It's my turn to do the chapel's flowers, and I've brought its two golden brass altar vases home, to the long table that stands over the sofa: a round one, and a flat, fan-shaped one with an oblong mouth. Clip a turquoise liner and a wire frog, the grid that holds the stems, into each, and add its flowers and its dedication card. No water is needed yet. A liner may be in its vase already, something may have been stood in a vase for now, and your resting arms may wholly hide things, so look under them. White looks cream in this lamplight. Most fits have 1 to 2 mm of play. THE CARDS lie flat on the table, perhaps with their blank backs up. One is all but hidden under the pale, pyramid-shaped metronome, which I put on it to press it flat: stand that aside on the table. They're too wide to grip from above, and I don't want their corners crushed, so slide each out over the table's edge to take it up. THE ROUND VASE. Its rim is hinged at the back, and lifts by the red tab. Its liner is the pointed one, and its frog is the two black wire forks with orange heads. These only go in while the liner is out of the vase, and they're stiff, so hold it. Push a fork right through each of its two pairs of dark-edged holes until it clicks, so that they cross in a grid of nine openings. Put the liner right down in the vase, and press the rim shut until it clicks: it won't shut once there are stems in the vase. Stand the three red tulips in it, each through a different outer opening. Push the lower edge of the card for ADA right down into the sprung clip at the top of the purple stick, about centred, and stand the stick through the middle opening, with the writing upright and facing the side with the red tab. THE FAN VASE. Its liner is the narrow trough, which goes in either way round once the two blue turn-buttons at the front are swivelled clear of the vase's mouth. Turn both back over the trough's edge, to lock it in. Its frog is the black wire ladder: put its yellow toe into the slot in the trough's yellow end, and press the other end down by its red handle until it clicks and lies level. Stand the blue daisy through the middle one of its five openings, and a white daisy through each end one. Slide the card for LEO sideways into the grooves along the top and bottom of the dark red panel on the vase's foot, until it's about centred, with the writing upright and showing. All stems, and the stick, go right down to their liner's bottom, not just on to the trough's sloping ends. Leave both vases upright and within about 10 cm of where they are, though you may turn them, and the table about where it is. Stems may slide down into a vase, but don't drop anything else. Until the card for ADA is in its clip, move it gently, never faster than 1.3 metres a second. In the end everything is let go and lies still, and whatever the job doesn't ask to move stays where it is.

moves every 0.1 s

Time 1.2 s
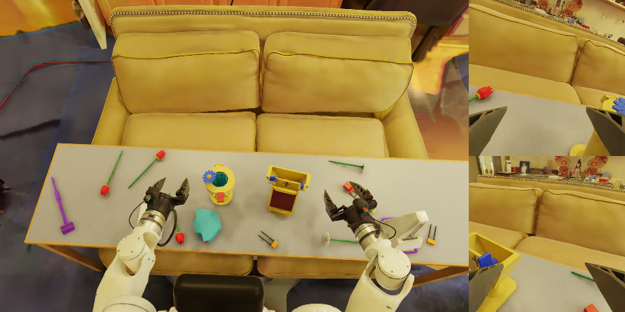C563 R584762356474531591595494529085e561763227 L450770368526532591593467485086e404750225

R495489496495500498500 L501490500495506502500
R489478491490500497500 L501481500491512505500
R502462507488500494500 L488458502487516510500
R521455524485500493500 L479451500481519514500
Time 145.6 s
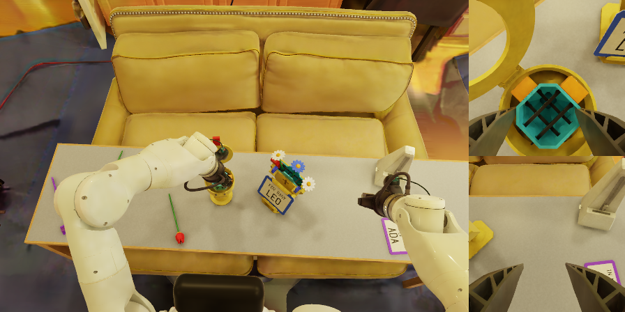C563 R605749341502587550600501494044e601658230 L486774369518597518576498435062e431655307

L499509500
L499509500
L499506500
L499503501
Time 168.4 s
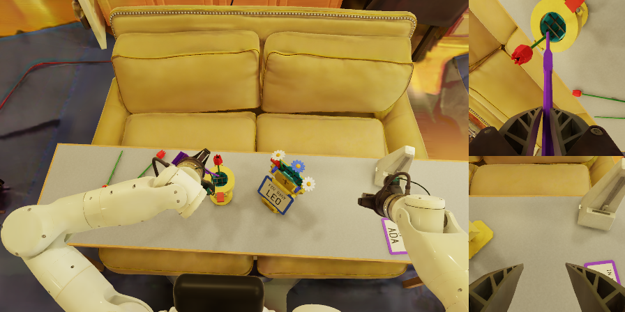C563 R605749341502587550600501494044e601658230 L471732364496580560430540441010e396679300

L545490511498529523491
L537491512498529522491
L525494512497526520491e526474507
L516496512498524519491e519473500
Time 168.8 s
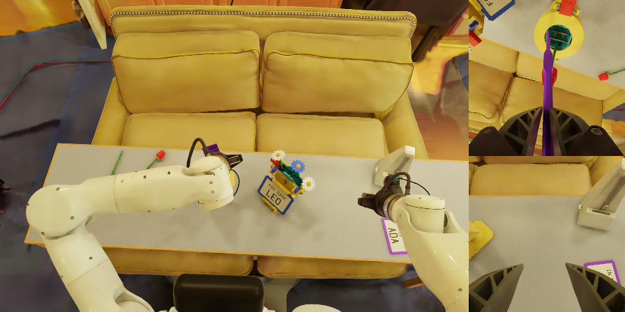C563 R605749341502587550600501494044e601658230 L486729367497580559403512478010e410670307

L503496513500517515491
L498498510499511510491
L497498506499505504491e501490495
L499499503e500490495
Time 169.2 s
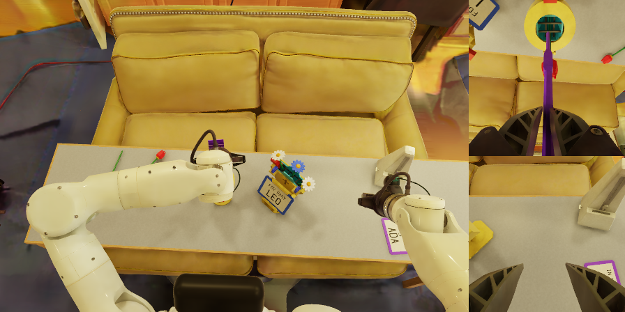C563 R605749341502587550600501494044e601658230 L487728370496580559400501492010e413665306

L497499502
L498500501
hold
hold
L499509500
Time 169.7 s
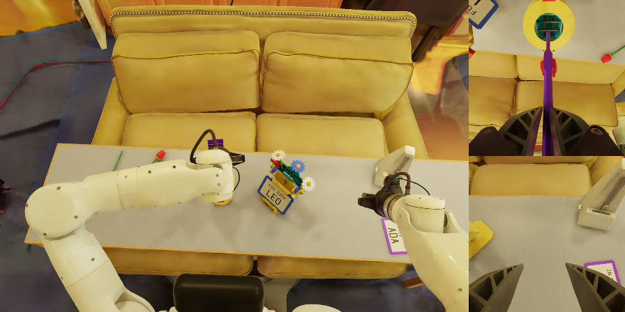C563 R605749341502587550600501494044e601658230 L486728370496580560400501492010e413664305

L499518500501499500491
L499522498e505493499
L499521498e506489497
L497517500
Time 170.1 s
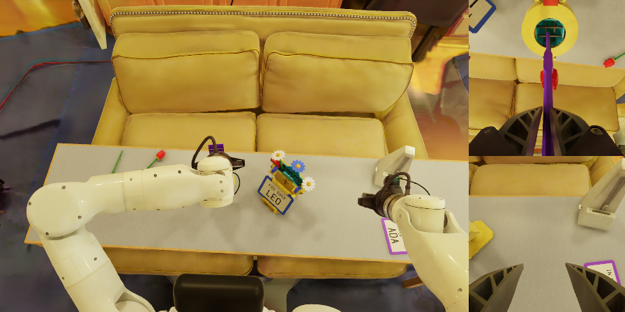C563 R605749341502587550600501494044e601658230 L486735370496580560400501491010e414663305

L498517499
L501523498
L501528499e508499504
L500531498e509499504
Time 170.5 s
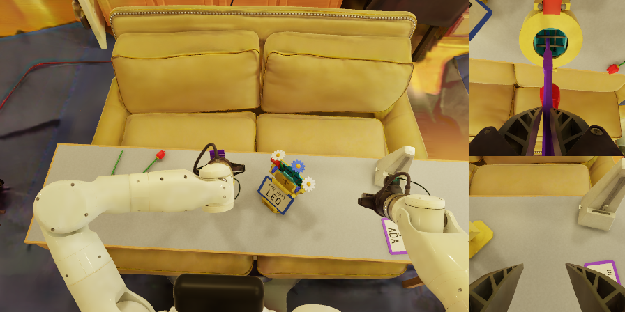C563 R605749341502587550600501494044e601658230 L487745370496580560400501491010e415664307

L497529499
L498525499
L499521498
L500517499
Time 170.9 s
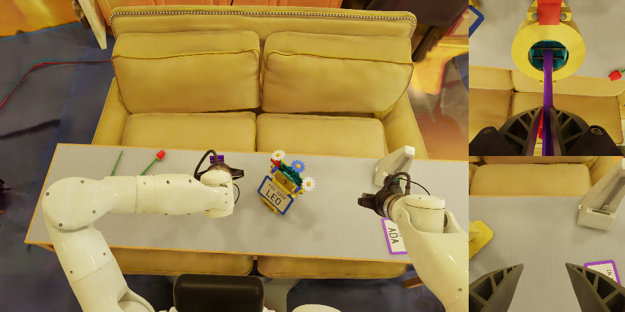C563 R605749341502587550600501494044e601658230 L486754371495579561400501491010e417666308

L501517498
L500511498
L500505498
hold
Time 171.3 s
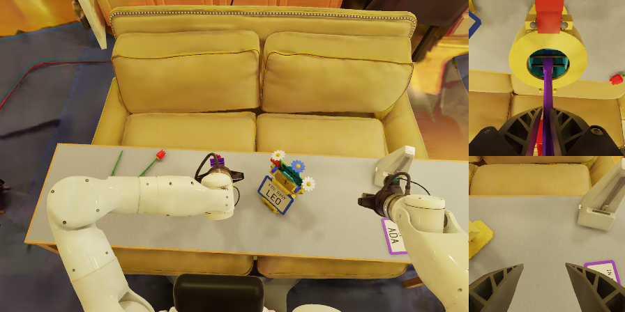C563 R605749341502587550600501494044e601658230 L486757370495580560400500491010e418667309

hold
L500501500499500500514
L500501500500500500512
L500500500500500500509
hold
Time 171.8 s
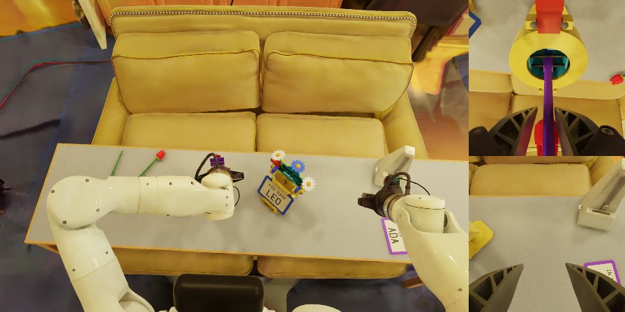C563 R605749341502587550600501494044e601658230 L486757370495580560400501491020e418667309

hold
hold
L501493495
L502486490
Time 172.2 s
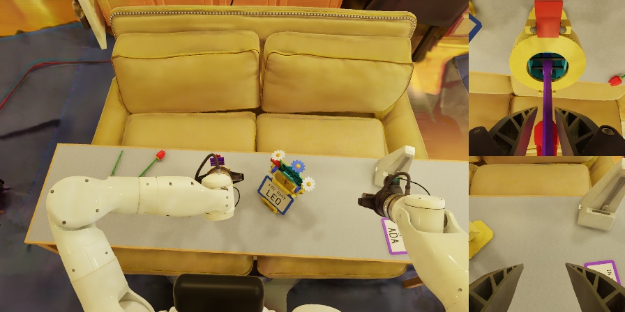C563 R605749341502587550600501494044e601658230 L486757369495580560400500491021e418667309

L498471475501500500509
L493461462501500500509
L476482466494510505505
L459508475487519510500e459497468
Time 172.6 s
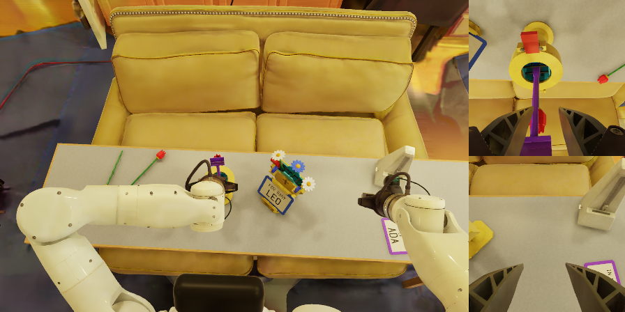C563 R605749341502587550600501494044e601658230 L479748356496583555400494502029e408662301

L447530494485518512500e463509475
L447538510487516511500
L446543522488513509500
L448542527488512508500
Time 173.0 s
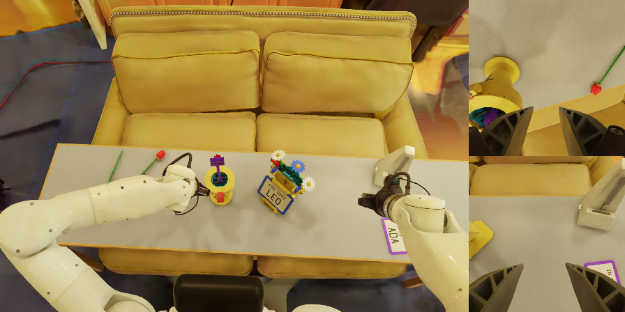C563 R605749341502587550600501494044e601658230 L459763362494591541406481529029e397669296

L449540532489510508500
L450539535491509507500
L451539538491509507500
L453538538491509507500
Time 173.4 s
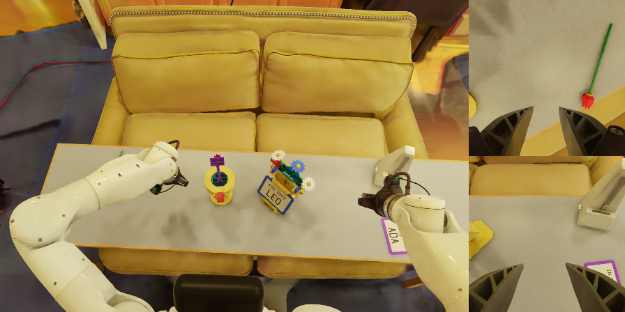C563 R605749341502587550600501494044e601658230 L442777375490595531414476546029e396677300

L455536541491509507500
L455536541491509507500
L453535540494505505500
L452536539496501503500e539517528
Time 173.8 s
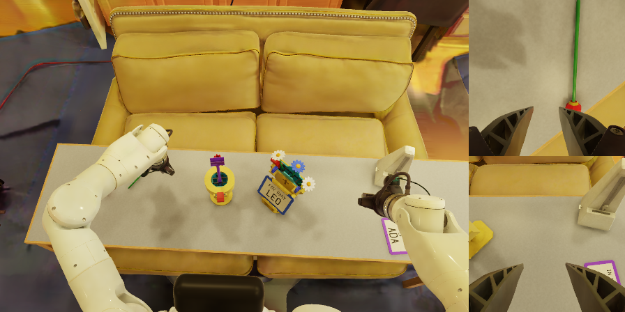C563 R605749341502587550600501494044e601658230 L426794393487597522424476560029e408685310

L462528529e532515520
L469518520501499503500
L483510510
L494503503
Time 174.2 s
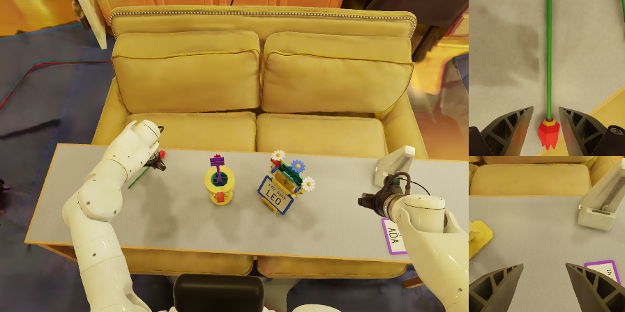C563 R605749341502587550600501494044e601658230 L417801400485596521424475560029e417691315

hold
hold
hold
L499507503
L498515504
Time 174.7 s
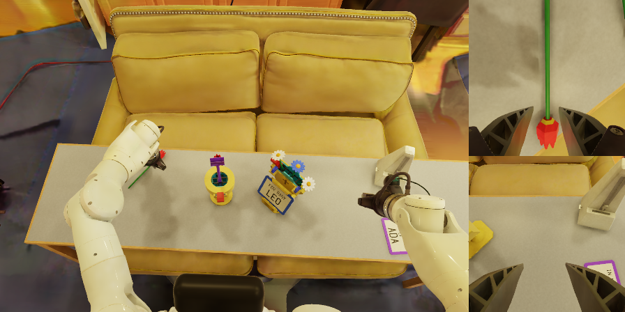C563 R605749341502587550600501494044e601658230 L417802401485596522424474560029e418692316

L496521503
L495520503
L495515503
L497511502
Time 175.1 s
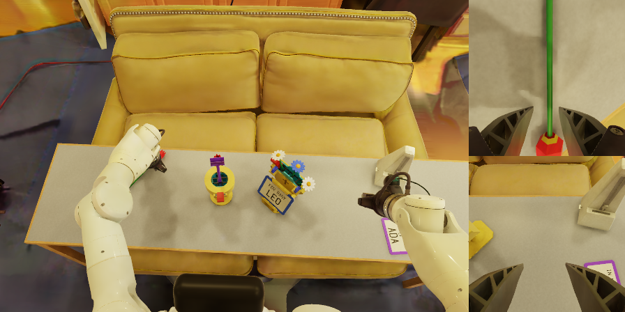C563 R605749341502587550600501494044e601658230 L416809403485596522424475560029e421698317

L498505501500500500471
L499502500500500500471
L499500500500500500485
hold
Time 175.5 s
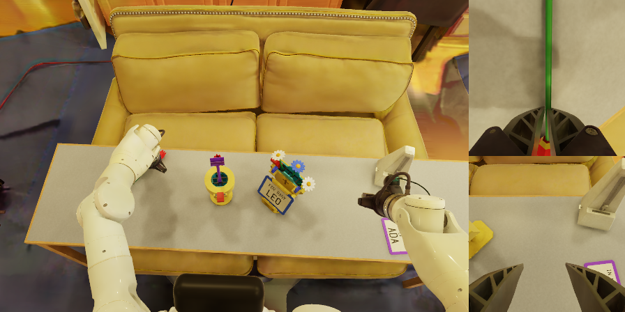C563 R605749341502587550600501494044e601658230 L416810403485596522424475560005e421699317

hold
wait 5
L499490500
L500479500
L511457495511501493496
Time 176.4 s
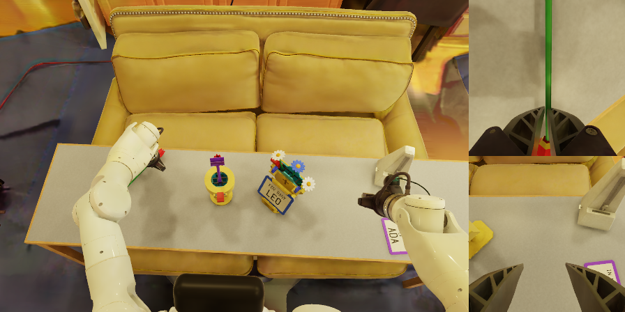C563 R605749341502587550600501494044e601658230 L416806403485596521424475560005e420696316

L522442489521502486496
L540434478524503481496e419456433
L556431474525504480496e432475427
L558436469523505482496e446495429
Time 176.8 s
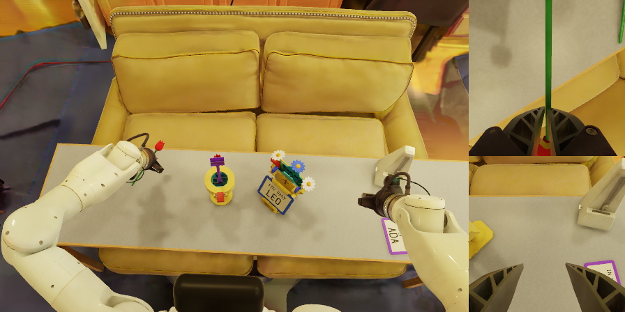C563 R605749341502587550600501494044e601658230 L425780395507585553418475551005e389682292

L555444468521505484496
L553447469520504485496
L552449468520503485496
L552450467521503484496
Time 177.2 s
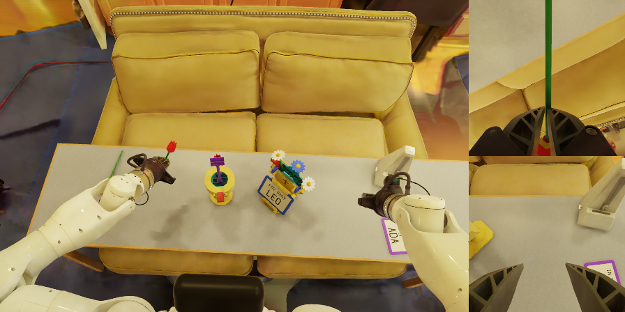C563 R605749341502587550600501494044e601658230 L443759383526561575414479547005e375689269

L552453466521503484496
L553457464522503484496
L554461463523503483496
L555468462525504480496
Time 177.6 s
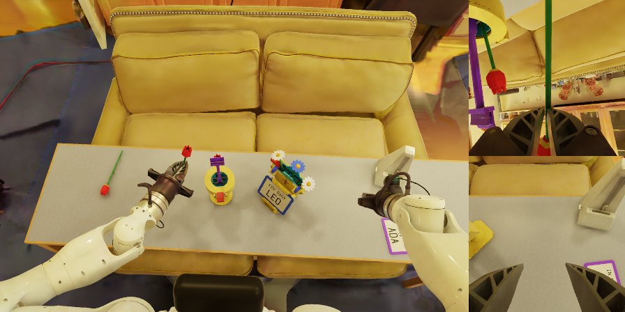C563 R605749341502587550600501494044e601658230 L463738370540522589411485543005e373697260

L554473463526504479496
L552490468519503484496
L551501475511503489496e530519580
L537508493505501494496e525527550
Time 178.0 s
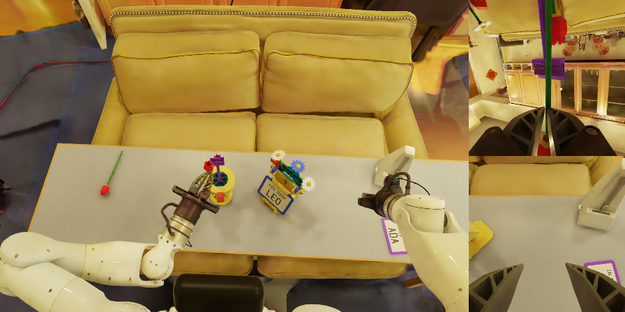C563 R605749341502587550600501494044e601658230 L483732358544490589410493544005e382697285

L524512507
L511507508
L503502503
hold
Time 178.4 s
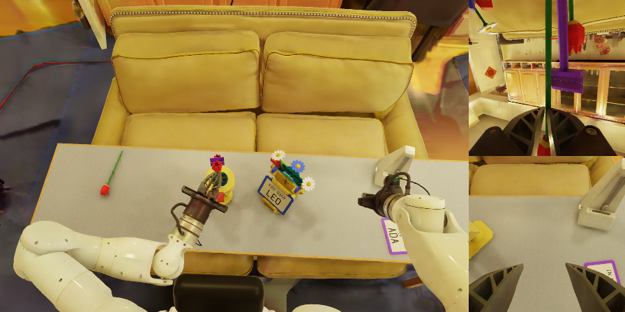C563 R605749341502587550600501494044e601658230 L487735360544489589410494544005e387701293

hold
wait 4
L500508501
L500517502500501500496
L500521502
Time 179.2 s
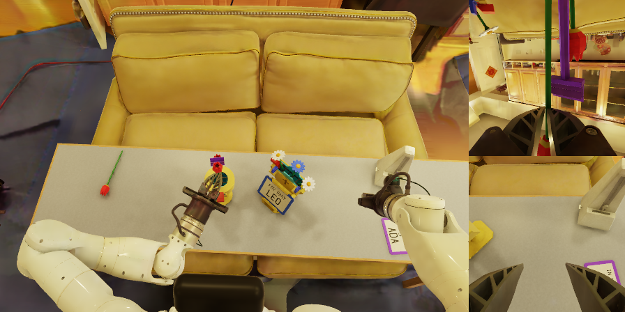C563 R605749341502587550600501494044e601658230 L488738360545488589411495544005e388703294

L499520502
L499519502e501514498
L499519503e500515496
L498519504
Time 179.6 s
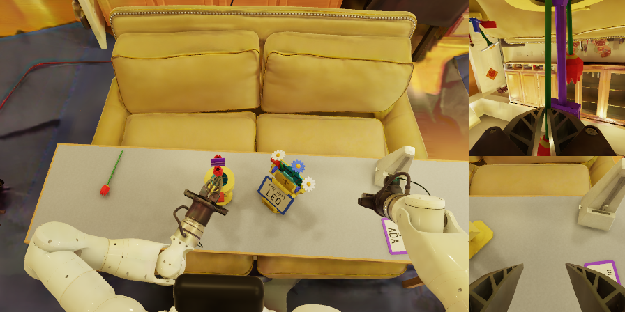C563 R605749341502587550600501494044e601658230 L488746361545489589411494544005e390709294

L499519504499500500496
L499520504
L499521504499500500496
L499522503e503515498
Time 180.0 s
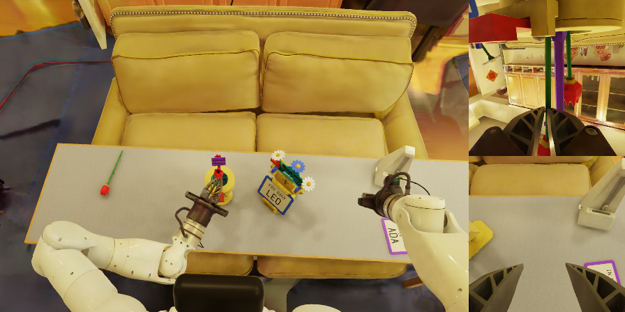C563 R605749341502587550600501494044e601658230 L487753362545490589411495545005e392712296

L499523503e503517496
L499524503
L500524503
L499514502
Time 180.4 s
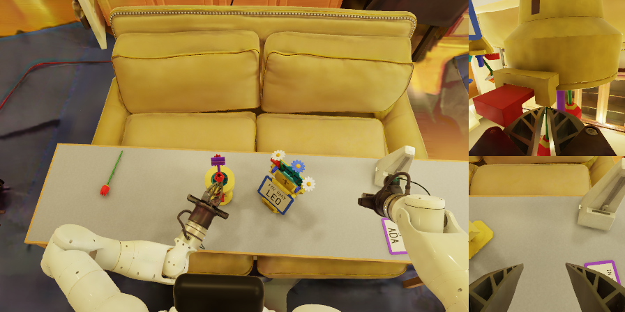C563 R605749341502587550600501494044e601658230 L488763364545490589411496545005e394719296

L498505501e498503496
hold
hold
hold
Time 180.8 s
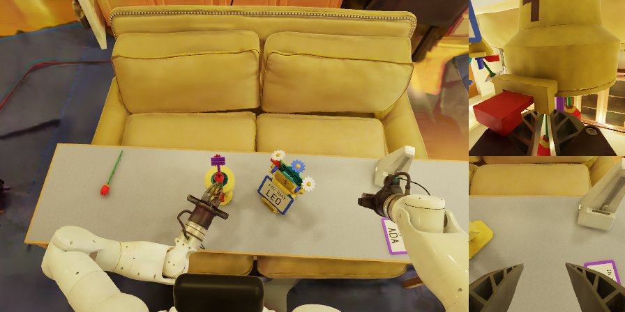C563 R605749341502587550600501494044e601658230 L487764364545490589411496545005e394720295

hold
L499500500499500501514
L500500500499500500513
L501499500500500500510
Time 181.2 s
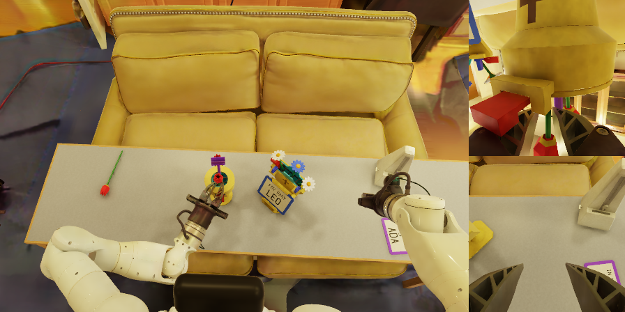C563 R605749341502587550600501494044e601658230 L487764364545490589411495545016e394719295

hold
hold
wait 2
L497501492
L493502484
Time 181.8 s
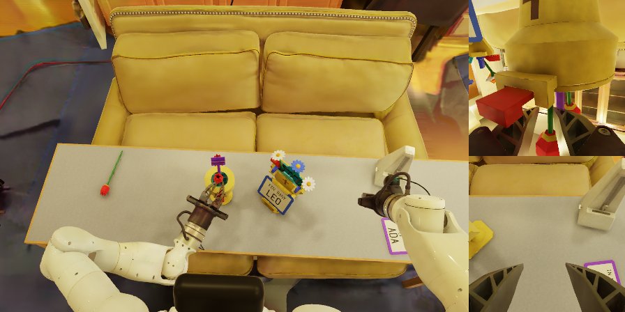C563 R605749341502587550600501494044e601658230 L487763362545490589411495545017e392719293

L481506469499500500513
L472506457498500500513
L456508476483496504507e461470448
L446505500470493507500e455445427
